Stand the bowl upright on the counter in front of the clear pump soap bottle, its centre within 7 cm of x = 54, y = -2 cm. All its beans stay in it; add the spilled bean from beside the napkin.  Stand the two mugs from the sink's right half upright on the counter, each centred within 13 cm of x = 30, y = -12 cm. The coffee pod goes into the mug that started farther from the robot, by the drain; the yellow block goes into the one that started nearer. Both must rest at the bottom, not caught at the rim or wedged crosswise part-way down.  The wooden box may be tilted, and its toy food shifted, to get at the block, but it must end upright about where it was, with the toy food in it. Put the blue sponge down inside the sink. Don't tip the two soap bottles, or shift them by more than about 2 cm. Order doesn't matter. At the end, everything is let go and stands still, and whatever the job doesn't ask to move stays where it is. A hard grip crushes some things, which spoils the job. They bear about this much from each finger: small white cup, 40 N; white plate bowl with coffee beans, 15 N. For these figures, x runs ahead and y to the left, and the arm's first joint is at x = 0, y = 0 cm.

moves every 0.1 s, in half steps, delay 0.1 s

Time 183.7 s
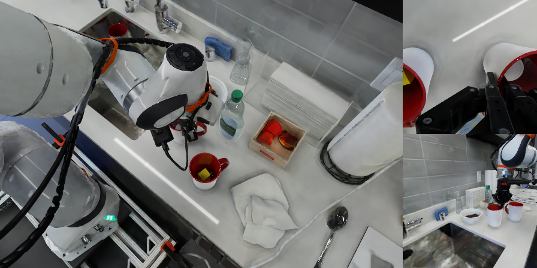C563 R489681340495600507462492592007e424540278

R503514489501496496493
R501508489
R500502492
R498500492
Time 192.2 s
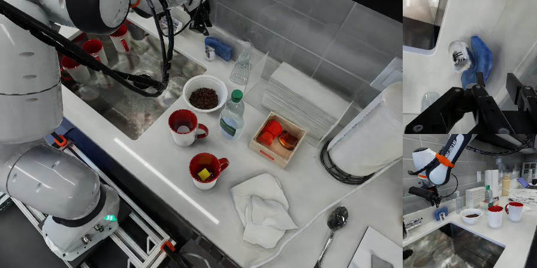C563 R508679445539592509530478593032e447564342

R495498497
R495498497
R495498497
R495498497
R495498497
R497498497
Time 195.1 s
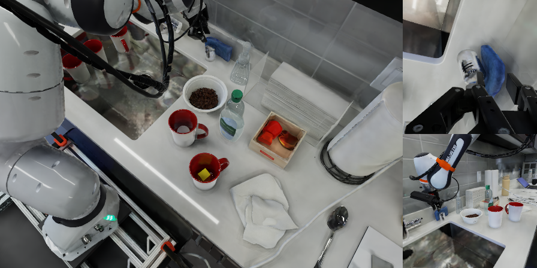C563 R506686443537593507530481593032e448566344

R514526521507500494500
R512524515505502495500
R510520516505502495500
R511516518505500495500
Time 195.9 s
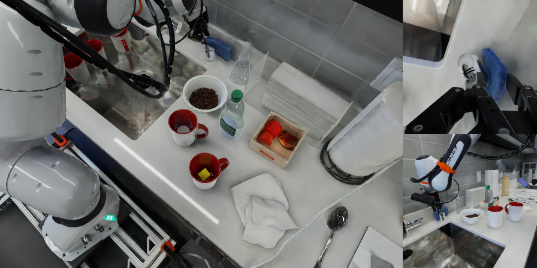C563 R506688443537593507530481593030e449567345

R510514516505500495470
R508510514503502495479
R506506509501502498488
R503504505
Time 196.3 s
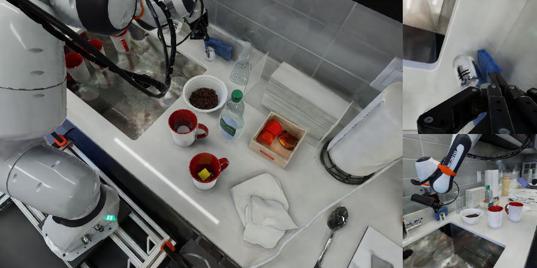C563 R507690445539592509530478593000e449568346

R502502501
hold
hold
hold
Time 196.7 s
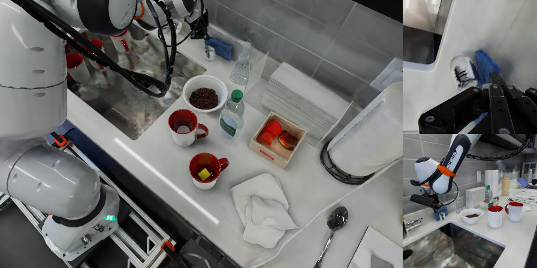C563 R508690445539592509530478593000e449568346

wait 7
R499500498500500500525
R499500498500500500525
R499500498500500500523
R499500498500500500514
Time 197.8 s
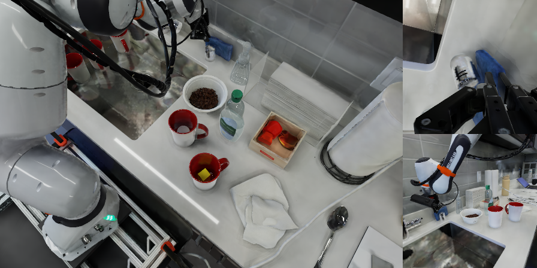C563 R508690445539592509530478593019e449568346

R500500500500500500506
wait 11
R497496495
R493496489
R493488488503500503500
R490480484506502507500
R490470494510504514500
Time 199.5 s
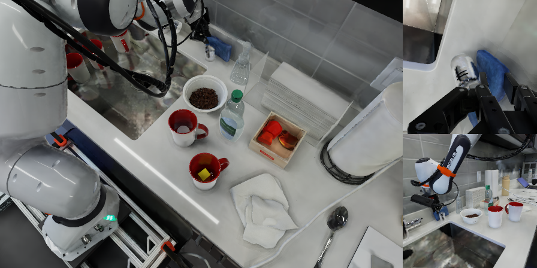C563 R508690445539592509530478593025e449568346

R489460505515506519500
R488466503513502517500
R489474499507498512500
R488486495505496509500
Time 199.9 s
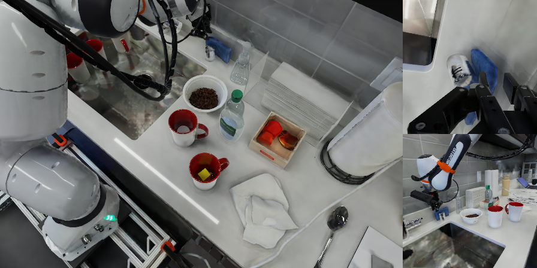C563 R509686446534593513535475590025e450567344

R484492494502496508500
R486492493502496506500
R486492493502496506500
R490492492
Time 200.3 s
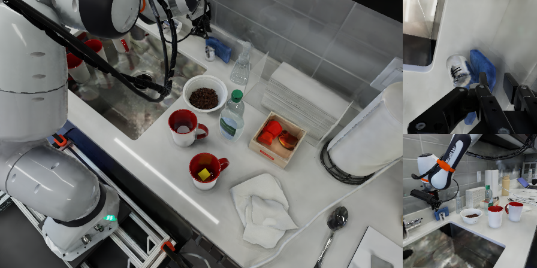C563 R508686447533594513535475590025e450566343

R494494493
R497496495
R497498497
hold
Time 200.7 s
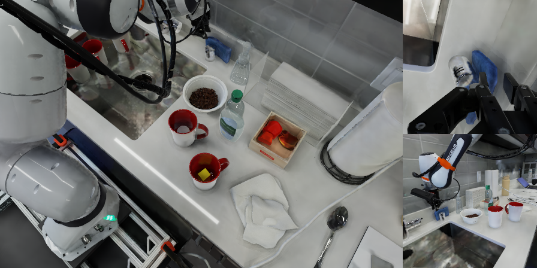C563 R507685446531594514534475591025e450565342

hold
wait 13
R505506505502504499500
R506510509504508499500
R509514510506510500500
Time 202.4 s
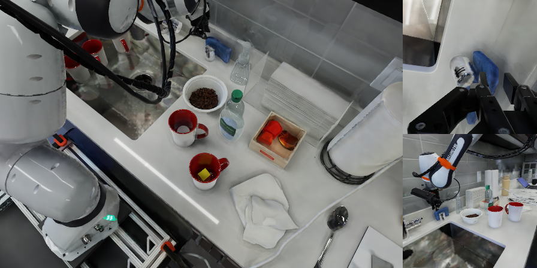C563 R506685446531594514535475590025e450565342

R511518511506512498500
R512522513506512498500
R510522514506512498500
R508518514504508499500
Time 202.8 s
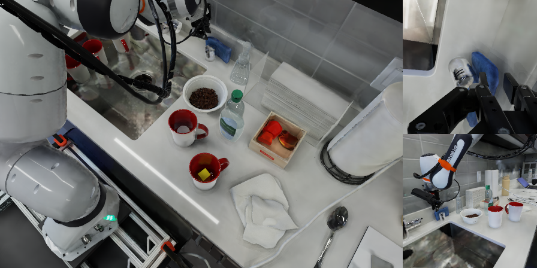C563 R507687446531594516540472588025e451566343

R507512512503506497500
R507514511
R506518509
R506524509
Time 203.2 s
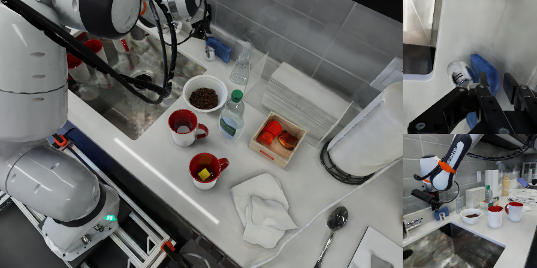C563 R508688447532594516541471587025e451567344

R506526509
R506526507
R506522507
R506520507
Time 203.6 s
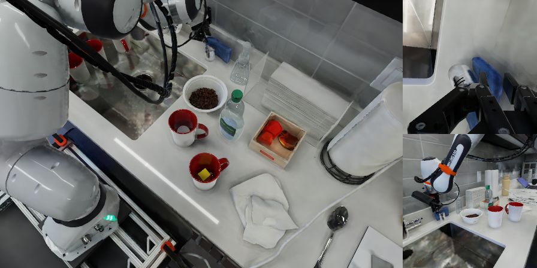C563 R507691446531594516541471586025e451568345

R505518505
R505514505
R505512505
R506508507
